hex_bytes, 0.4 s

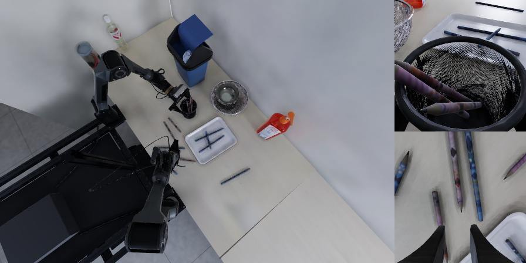R -114 832 98, 4 98 21, 22 -21 95, 25. L -56 844 372, 72 41 -56, -61 0 -79, 86. Camera 911, 0 97 26, 100 0 0

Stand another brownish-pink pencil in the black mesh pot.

8087B286990B7FF773BDB8008008008008008004D9
